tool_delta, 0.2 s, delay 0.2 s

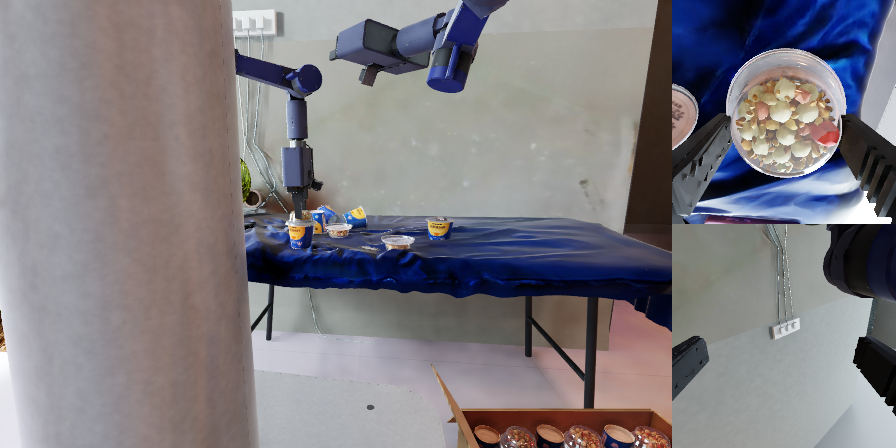R 33 -193 797, -51 -4 86, -85 -10 -51, 81. L -84 129 856, 2 100 0, -10 0 -100, 53. Camera 217, 0 18 98, 100 0 0

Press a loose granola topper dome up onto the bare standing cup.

R500500500500500500501 L500501501500500500519
